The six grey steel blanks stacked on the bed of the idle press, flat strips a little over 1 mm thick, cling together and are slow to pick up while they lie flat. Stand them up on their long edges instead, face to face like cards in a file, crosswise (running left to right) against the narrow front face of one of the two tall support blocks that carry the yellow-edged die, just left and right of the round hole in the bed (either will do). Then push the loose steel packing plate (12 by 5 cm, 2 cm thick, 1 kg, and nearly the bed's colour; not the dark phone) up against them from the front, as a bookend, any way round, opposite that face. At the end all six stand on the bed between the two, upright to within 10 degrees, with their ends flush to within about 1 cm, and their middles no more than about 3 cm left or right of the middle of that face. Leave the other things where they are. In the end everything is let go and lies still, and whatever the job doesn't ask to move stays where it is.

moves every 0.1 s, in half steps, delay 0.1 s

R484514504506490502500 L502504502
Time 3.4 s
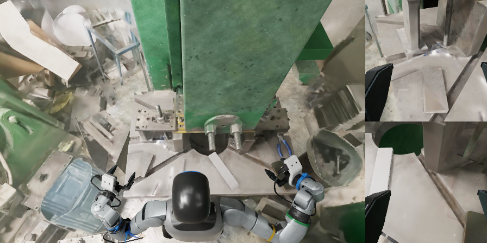C562 R590717315457558569586502552082e584707251 L438718312536524590593496463082e437738254

R466528505510480504500 L504508504496500502500
R436554510518462508500 L506516510494500504500
R414570514524450511500 L506520512490500506500
R400578515526442511500e490550504 L508528516488498506500e500492488
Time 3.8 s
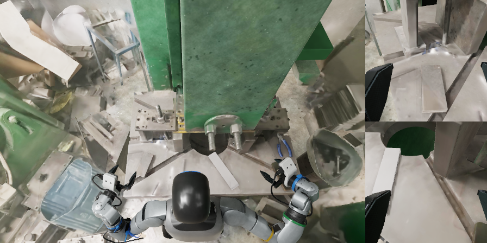C562 R584724316447552567579501562082e584713251 L439720313537526589593495463082e438738254

R398578515526438505500e494540514 L510532518486498508500e498492486
R402568513522436497500 L519534521486504506500
R410560512520438491500 L515532522488502508500
R422558506513442476500 L515534522486500508500
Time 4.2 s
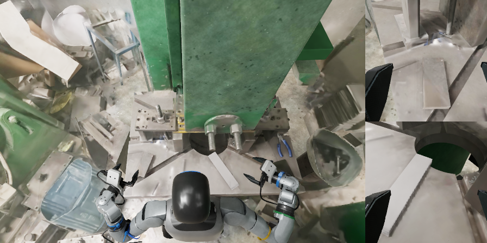C562 R568736320425541551552491585082e583721254 L440726316534534587594495465082e437738253

R428552504511442470500e515492546 L513536520484500508500
R434542502509444462500e521472549 L511536520484500508500e492490502
R438536502509444460500 L509536520484498508500e492488500
R442528504509448458500 L515534520486502506500
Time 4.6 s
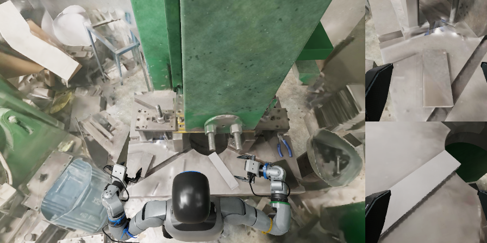C562 R556745321421555527518478596082e585720263 L442732320532544584594496466082e436737255

R446526503507448454500 L515534520486500506500
R452524501507450452500e510454564 L511536520486500506500
R456524501507450452500e504456568 L514536518486500506500
R464524499507448456500 L512536518486500506500e490490514
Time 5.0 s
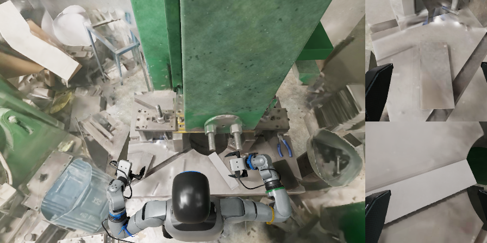C562 R547748323434574508480472594082e587716274 L444738324531552579594496466082e435736257

R466524499509448458500 L509536520486498508500e488486516
R476526495509446458500 L513534520486500506495
R482524496511444460500 L513532520486500506495
R488522496513440464500e483490552 L512532518486500506500
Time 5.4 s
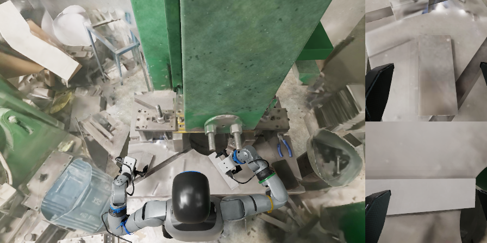C562 R541750325453588495445475579082e585713286 L446744327528560575594497467079e433735261

R492518498515438468500e483486546 L510532514486500506500
R500516498517438472500 L508528512488500504500e492488516
R500516496517436476500 L508524512490498504500e490484512
R506512500519434478494 L510514512494500502500
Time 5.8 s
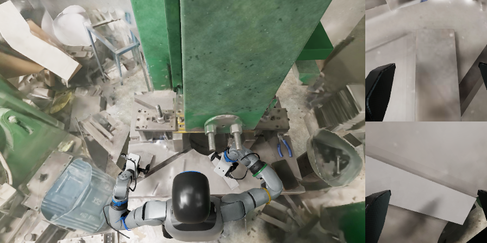C562 R539753325472596491416481551082e582713294 L447750330525568569595497468078e433735265

R508508504520432483494 L510510512496500500500
R512506504520432485495e489480522 L506506510498500502500
R512504504520430487500e491474520 L504504508
R512506500518430486500 L502500504e488478496
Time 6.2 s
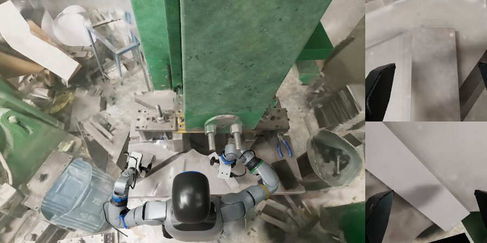C562 R540755325486599494402487512076e580713298 L449753331525570567595497468078e432734267

R510508498514430488500 L500496504e486472490
R508504502516436490500 L502492506
R508502504516442492500 L506488508
R506500504514450492500e494482510 L502490506
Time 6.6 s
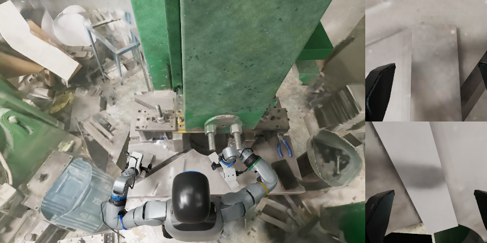C562 R542756325494600499404494473075e578712301 L449754331524571566595497468078e430731266

R502498506512458494500e496478510 L500492502e488474494
R504500504508468494495 L500494502e488470492
R502502500506476496495 L502496504
R498496502504486498500 L502498504
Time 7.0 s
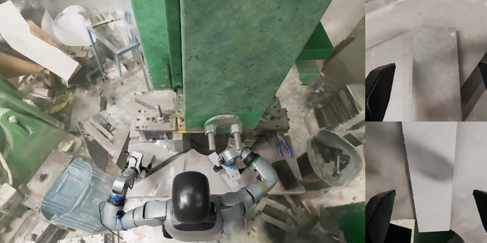C562 R543757325497600504412499452072e578710302 L449753332524571567595498468078e429728265

R496494504504492500500
R494494504
R496494504
R494494504
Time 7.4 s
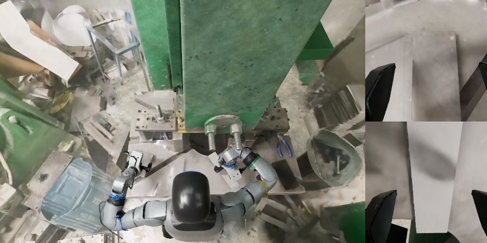C562 R543757325498600504414500448071e578710302 L449753332524570567595497468078e429728265

R494494504
R496494504
R498496502
hold
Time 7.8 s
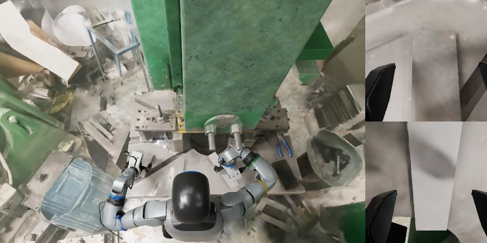C562 R543757326497600505415500448071e578710302 L449753332524570567595497468078e429728264

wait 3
R500502498 L500504500
R502504498498500498500 L500506500
R502508498 L498508500
R504510496494502498500 L498510500
R504510496e500484502 L498508500500500502500
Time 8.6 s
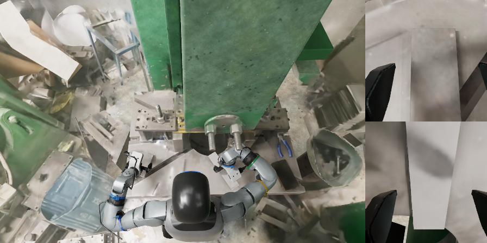C562 R542757325497600505415500447071e577709303 L449754332525570567595497468078e429728264

R506512496494502496494e500482502 L500508502500500502495e498496498
R508512496496500494494 L500508500
R506516492494500496500 L498510502
R504512494 L498508502
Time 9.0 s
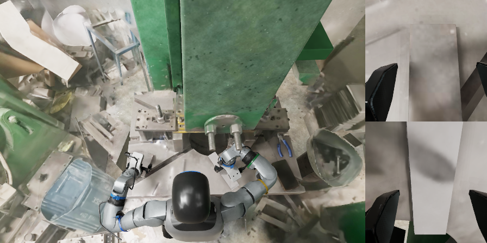C562 R543758325498600503415500447065e577708303 L449755331525571566595497468073e429727263

R504510496 L498508502
R504512494496502498500 L498508500
R504512496494502498500 L498508500
R504512496494502498500 L498508502
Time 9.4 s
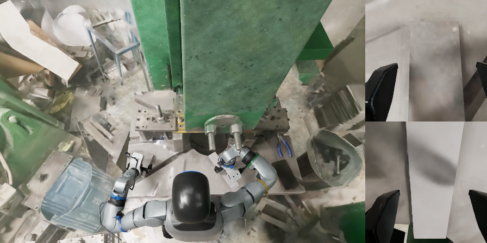C562 R543759325499600502415500447065e577708303 L449757331524571566595497468073e429728263

R506512496496502496500 L498510502
R506510496 L498510502
R504512496 L498508500
R504512496 L498508500
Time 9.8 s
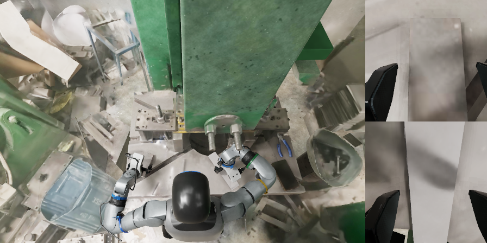C562 R543760324500600500415500447065e577709303 L449759332524571566595497468073e430728262

R504512498e500496502 L498510500
R502512498e500496502 L500510502
R504512498 L498508502
R504510496 L498508500500502500495
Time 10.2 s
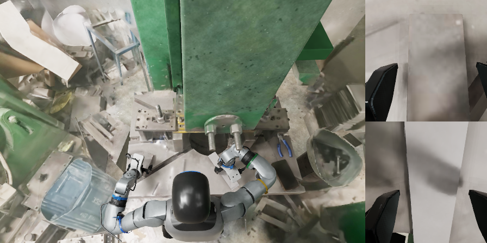C562 R544761324500600500415500447065e577708303 L449760331524571566595497468073e430729262

R502508496 L498508502502502500495
R502508496 L498508502
R502510498 L500508502
R502510498 L500508500
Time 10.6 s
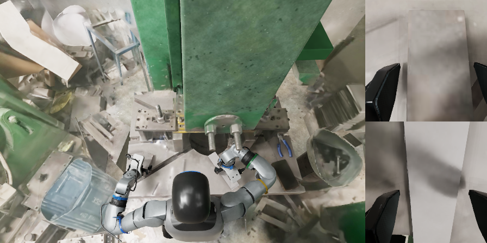C562 R544762324500600500415500447065e577709303 L449762331525571566595497468069e430729261

R502510498 L500506500
R502510500
R500510500
R500510502
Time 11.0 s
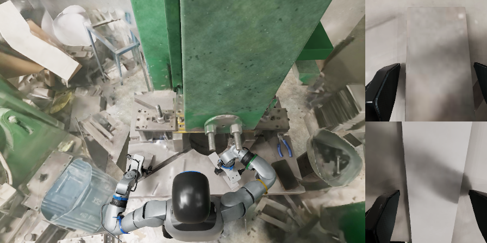C562 R544764324501600499415500447065e577710303 L449763331525571566595497468069e430729261

R502512500
R500500500500500500500
hold
hold
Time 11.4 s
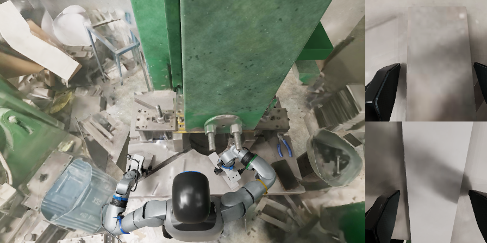C562 R544764324500600500416500446065e577710303 L449763331525571566595497468069e430730261

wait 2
R502504500
R502506500496502498500 L500498500
R502508500496502498495 L500498500498500500494
R502510500498502498495 L500498500498500500494
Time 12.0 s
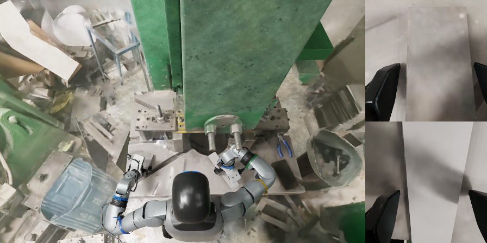C562 R544764324500600500415500447064e577710304 L449763331525571566595497468067e430730261

R502512498498500500489 L500498500500500500491
R502514496498500500491 L500500500500500500494
R502514496498500500488 L500500500500500500490
R500512494498500500491 L500500500500500500492
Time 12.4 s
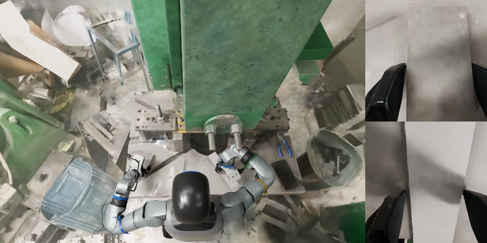C562 R544764325500600500415500447052e576710304 L449762331524571566595498468057e430729261

R500512494498502498460 L500500500500500500460
R500510492496502498460 L500500500500500500460
R500510492496502498460 L500500500500500500460
R500510494496502500460 L500500500500500500460
